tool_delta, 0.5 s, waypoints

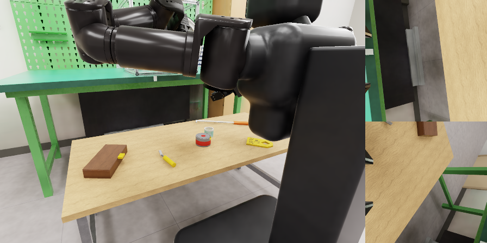R 155 185 899, -82 52 25, 26 -6 97, 44. L -75 45 876, -32 66 68, -94 -10 -34, 52. Camera 120, 0 33 94, 100 0 0

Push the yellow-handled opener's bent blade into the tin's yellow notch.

R430411500520480492499 L635503516507551488501
